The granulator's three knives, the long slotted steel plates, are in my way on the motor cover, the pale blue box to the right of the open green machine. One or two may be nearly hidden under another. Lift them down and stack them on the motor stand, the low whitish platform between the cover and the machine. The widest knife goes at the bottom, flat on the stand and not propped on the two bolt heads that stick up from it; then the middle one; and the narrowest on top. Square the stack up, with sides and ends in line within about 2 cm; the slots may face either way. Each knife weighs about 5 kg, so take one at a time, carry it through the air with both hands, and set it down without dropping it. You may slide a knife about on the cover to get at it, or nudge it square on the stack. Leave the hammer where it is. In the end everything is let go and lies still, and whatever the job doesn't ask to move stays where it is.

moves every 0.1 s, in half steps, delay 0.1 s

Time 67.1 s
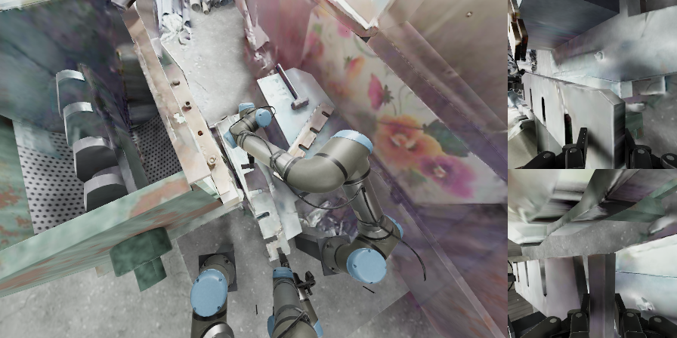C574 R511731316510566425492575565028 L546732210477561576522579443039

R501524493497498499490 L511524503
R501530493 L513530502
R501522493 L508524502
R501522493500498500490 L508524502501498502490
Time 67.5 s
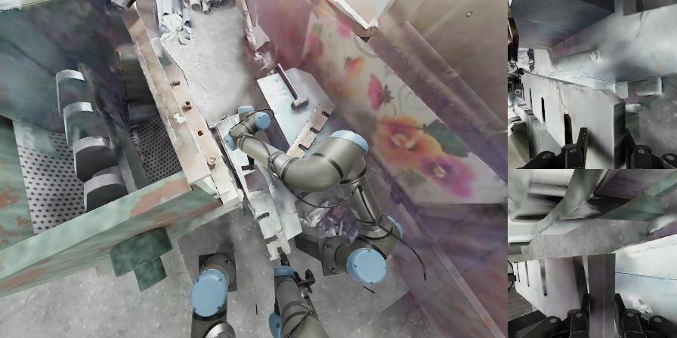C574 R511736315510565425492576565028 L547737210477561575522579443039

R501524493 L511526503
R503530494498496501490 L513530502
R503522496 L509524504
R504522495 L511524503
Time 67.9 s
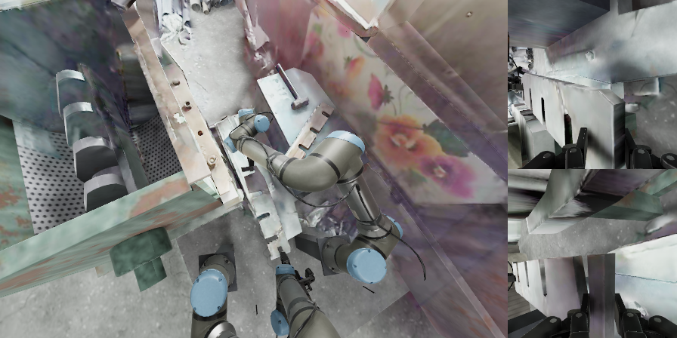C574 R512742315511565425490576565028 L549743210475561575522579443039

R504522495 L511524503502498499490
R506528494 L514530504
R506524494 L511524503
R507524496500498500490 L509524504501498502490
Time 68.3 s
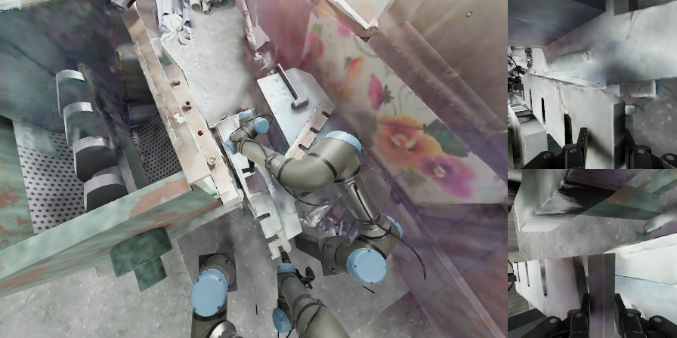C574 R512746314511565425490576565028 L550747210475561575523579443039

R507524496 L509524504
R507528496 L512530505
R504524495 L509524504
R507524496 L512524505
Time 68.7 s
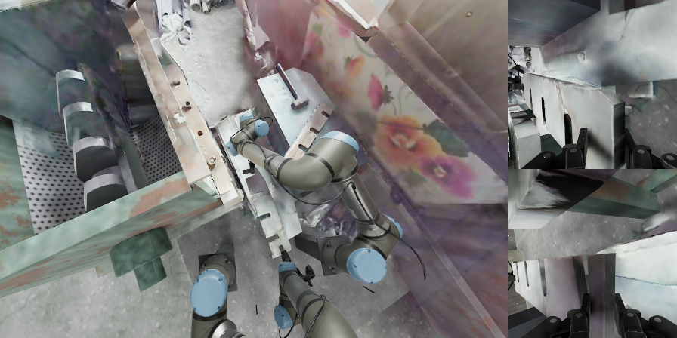C574 R513751314512566426489575565028 L552752210474561575523579443039

R507524496497498499490 L512524505
R510528497 L513530507500498500490
R507522496 L510524506
R507522496 L510524506
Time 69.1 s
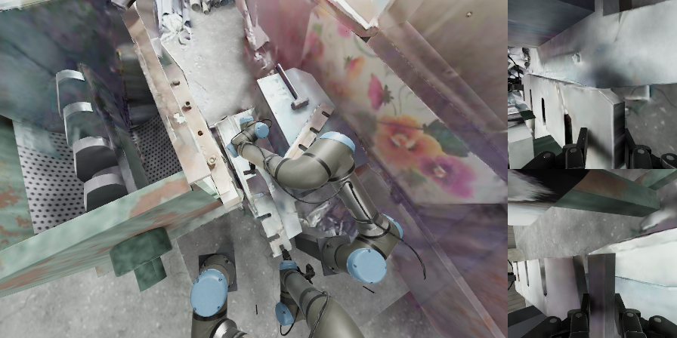C574 R515756314513565425488576564028 L554757210473561574523579443039

R509526495 L509526504
R510530497498498501490 L514530504
R507524496 L512524505501498502490
R507522496 L512524505
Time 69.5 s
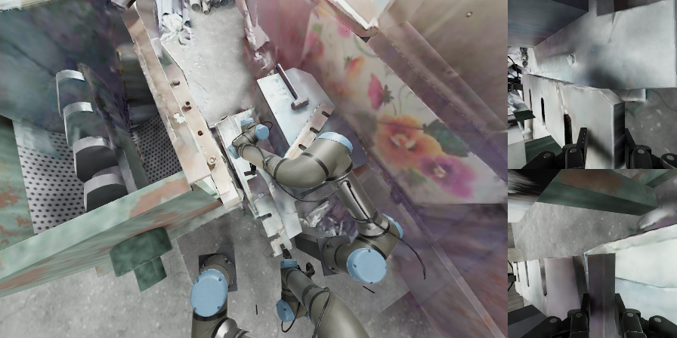C574 R516761314513565425488576564028 L556762210473562574523579443039

R508524498 L510524506
R510528497 L510530506
R508524498 L510524506
R507524496 L508524507
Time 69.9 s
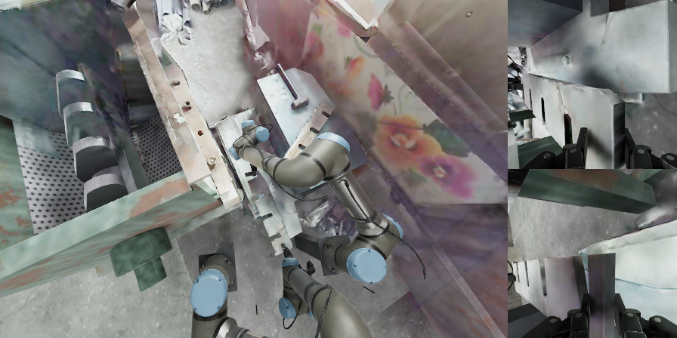C574 R517766314513565426487576564028 L558767211472562574523579443039

R507526496 L510524506
R508528498497498499490 L510528506501498502490
R507520496 L509520504
R505518497 L507520505
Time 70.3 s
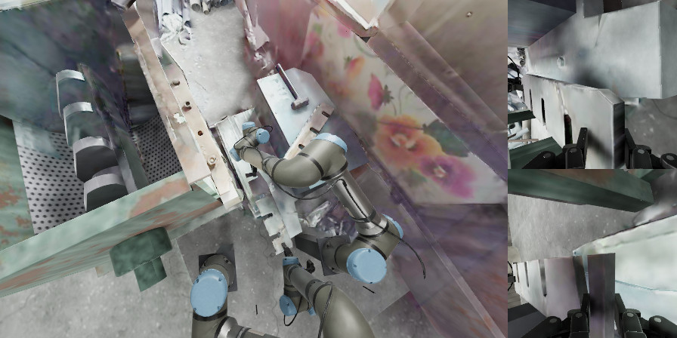C574 R518771314513565425487576564028 L560772211471561573523579443038

R505518497 L505520504
R506522499 L505524504
R505516497 L505518504
R503514498 L505516504
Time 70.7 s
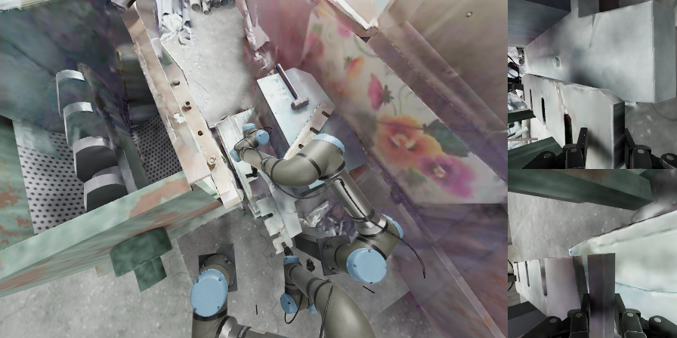C574 R519775314514565425486576563028 L561776211471561573523579443038

R503514498 L505516504
R503514498 L503516505
R503512498 L503514505
R502508499 L503510505
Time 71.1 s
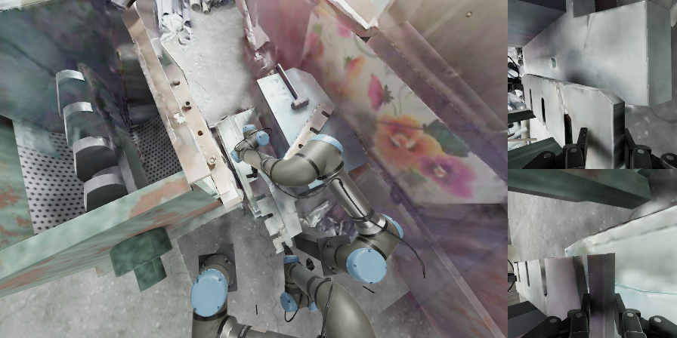C574 R519778314514565425486576564028 L561779211471561573523579443038

R502508499 L503508505
R502508499 L503508505
R502508499 L503508505
R501506497 L501508506
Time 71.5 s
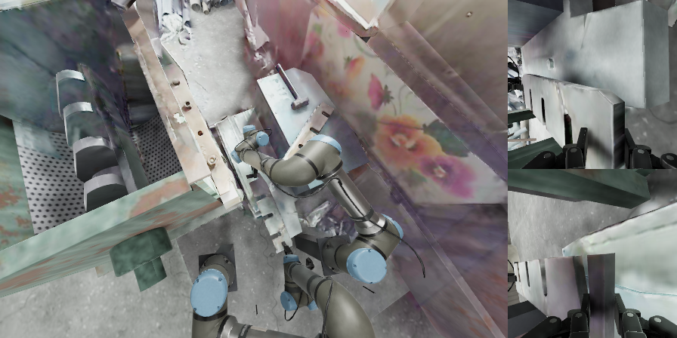C574 R520780314514565425486576563028 L562781211471561573523579443038

R501504497 L500506504
R501504497 L500506504
R501504497 L502504503
R501504497 L500502504
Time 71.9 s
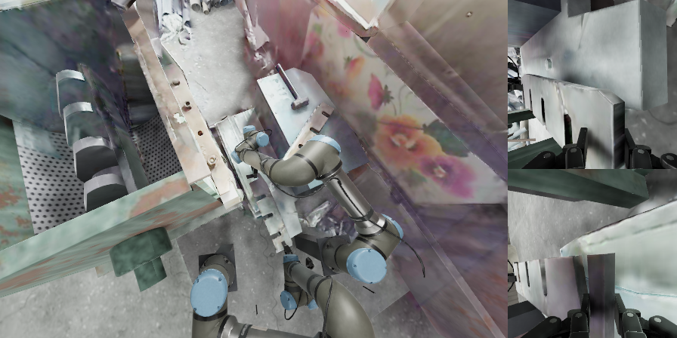C574 R520781314514565425486576564028 L562782211471562573523579443038

L500502504
R501502497 L500504504
R501502497 L500504504
R501504497 L500504504
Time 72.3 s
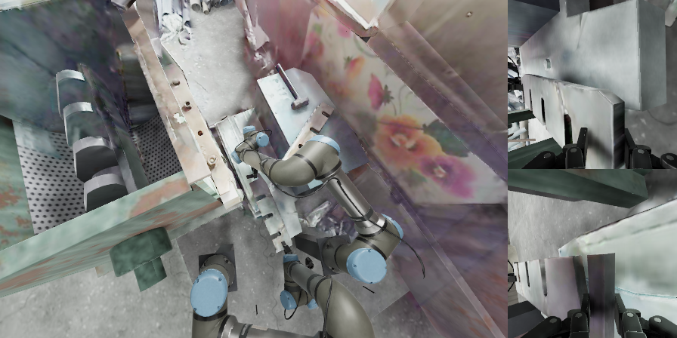C574 R520782314514565425486576564028 L562783211471562573523579443038

R501504497 L500504504
L500504504
R501502497 L500502504
R501502497 L500502504
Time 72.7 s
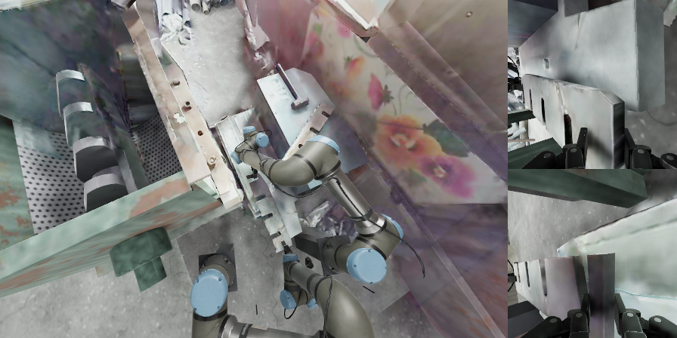C574 R520783314514565425486576564028 L562784211471562573523579443038

R502504499 L500504504
L500504504
hold
hold
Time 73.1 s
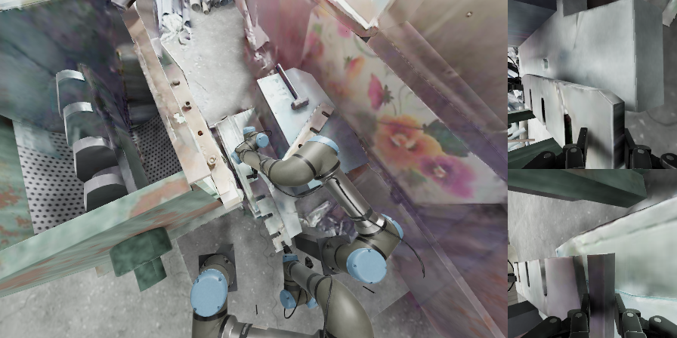C574 R520784314514565425486576563028 L562785211471562573523579443038

L500498504
L500498504
L500498504
L500498504
L500498504
L500498504
L500498504
L500498504
L500498504
L500498504
R500500500 L502500503
R498504501 L502502503
R499508503 L502504503500500500490
R499508503 L500504504
R499508503 L502506503
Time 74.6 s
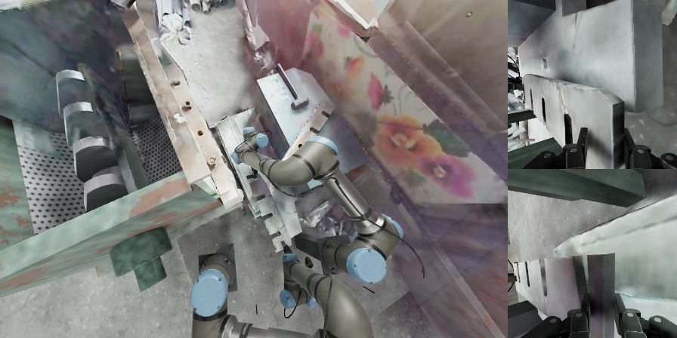C574 R520785314514565425487576563028 L562785211471562573523579443038

R500504500 L502504503
R500504500 L502504503499500498490
R500502500498500501490 L500502504
R500504500 L500504504
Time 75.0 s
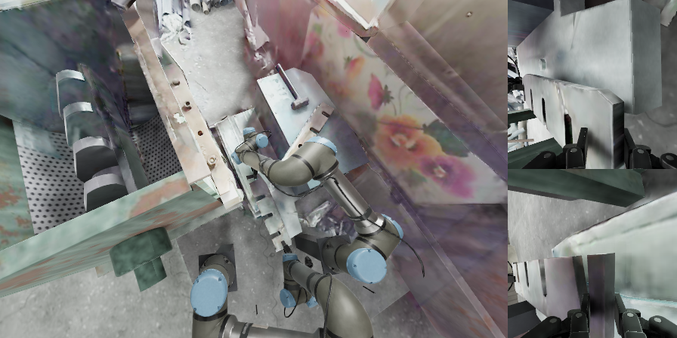C574 R520787315514565425487576563028 L562786211471563573524578442038

R500504500 L497504504
R500502500 L499504503
R500502500 L500502504
R499502498 L502504503
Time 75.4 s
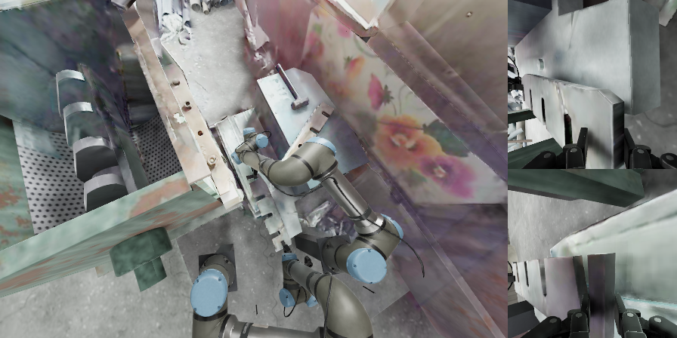C574 R520788315514564425486577563028 L562787211471563572524578442038

R499502498 L500504504
R499502498 L501504502
R499502498 L499504503
R499502498 L501504502
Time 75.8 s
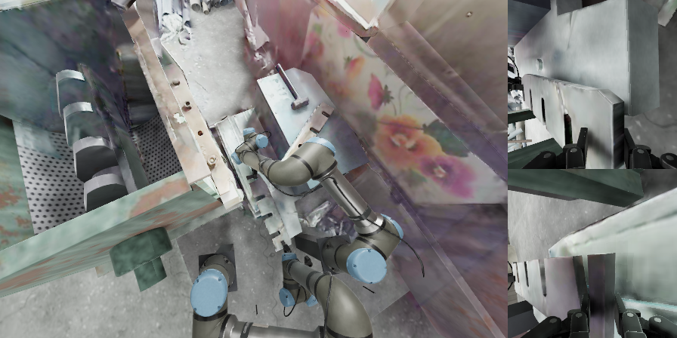C574 R520789315514564425486577563028 L562788212471563572524578442038

hold
R499500498 L501502502
R499502498 L501504502
R499504498 L501506502
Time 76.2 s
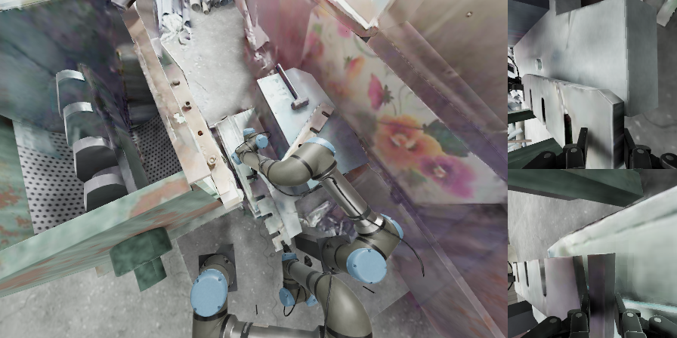C574 R520790315514564425486577563028 L562789211471563572524578442038

L501504502
hold
hold
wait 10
R499494498499500498514
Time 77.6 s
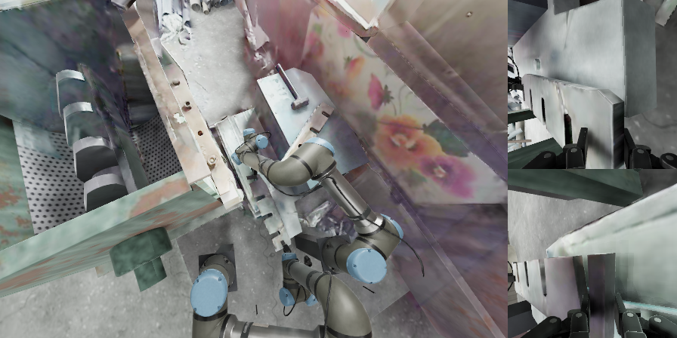C574 R520791315514564425486577563028 L562790211471563572524578442038

R498492497499500498505
R498490497499500498510
R500500500 L500500500
R500500500
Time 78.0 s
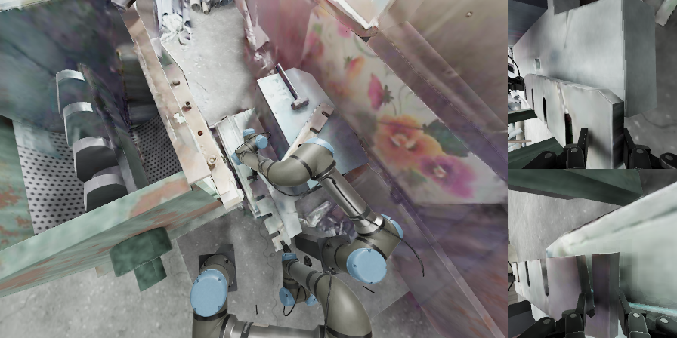C574 R520791314514564424487577563036 L562790211471563572524578442037

R500498500
R498502501
hold
hold
hold
hold
R500498500
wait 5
R498498505
R499498510
R497498515
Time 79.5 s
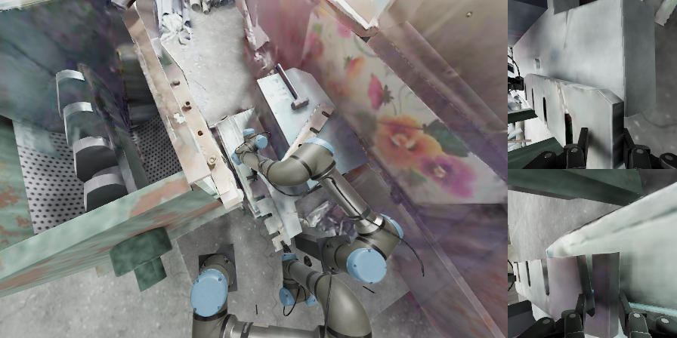C574 R520791315514564424487577562037 L562790211471563572524578442037

R499498514
R499496514 L502494503
R498496513 L502494503
R501498513 L503490505
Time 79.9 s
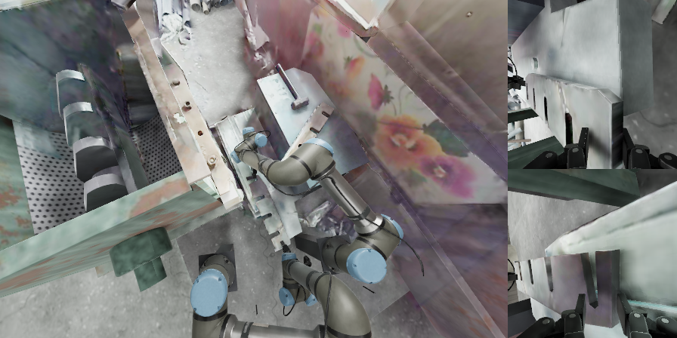C574 R519791317514564424487577562037 L562791211471563572524578442036

R499500514 L503488505
R500500509 L503488505
R500500504 L505494504
L504494503
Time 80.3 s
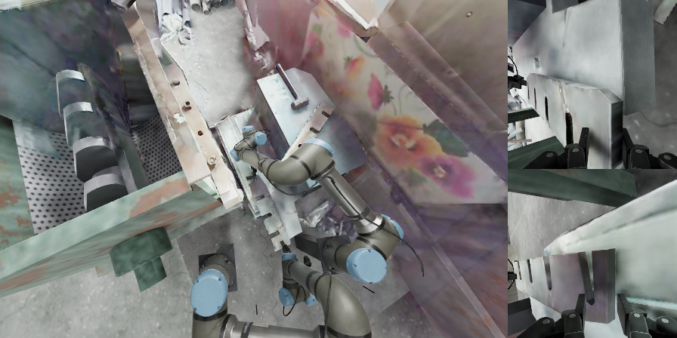C574 R519790319514564424487577562037 L561790211471563572523578442035

L504496503
L504496503
L504496503
L504496503
L504496503
L504496503
L505494504500500500514
L503492505500500500505
L503490505500500500510
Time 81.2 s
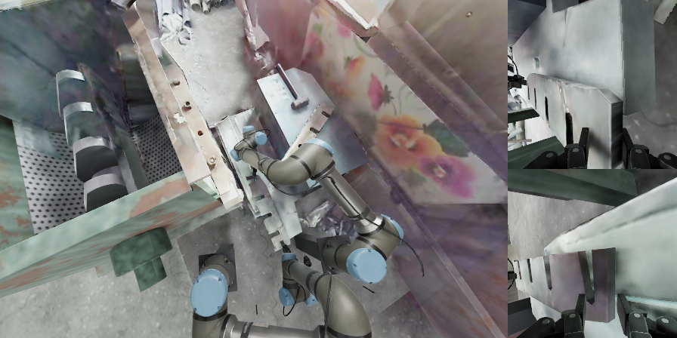C574 R519790319514564424487577562037 L562790211470563572523578442039

L502490503502500499506
L500500500500500500500
L500500500
L503500501
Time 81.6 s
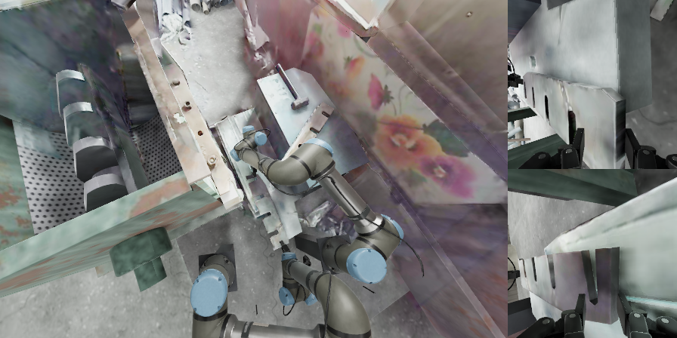C574 R519790319514564424487577562037 L561792210470563571523577441045

L505504504
L505502504
L506504499
L505500493
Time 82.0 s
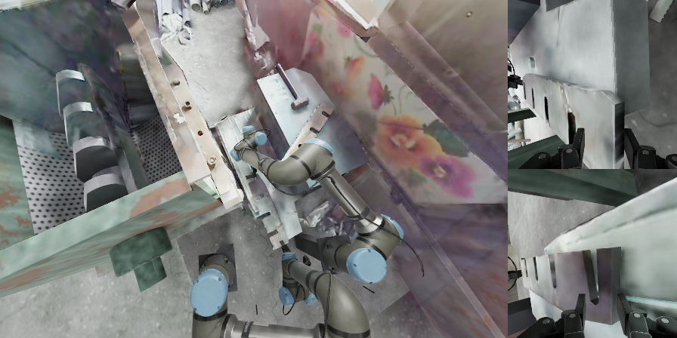C574 R519790319514564424487577562037 L561793211470563572523578442045

L508500489
L508498489
L509498488
L509498488
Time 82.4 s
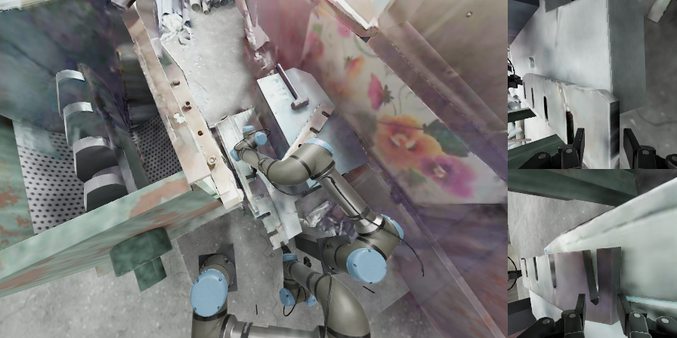C574 R519790319514564424487577562037 L562793209470563572523578442045

L509498488
L509498488
L509498488
L509498488
